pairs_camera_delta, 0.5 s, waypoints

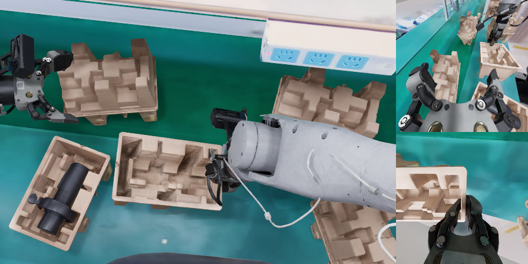R 44 99 897, -27 29 92, 96 13 24, 10. L -233 -84 823, 95 -6 32, 17 93 -32, 120. Camera 1042, 0 -31 -95

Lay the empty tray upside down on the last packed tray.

R: position x=-5 y=-18 z=-62 rotation rx=-6.6 ry=-30.0 rz=+11.8 grip=-7 | L: position x=-4 y=+63 z=-79 rotation rx=-3.4 ry=+20.2 rz=-9.8 grip=+1
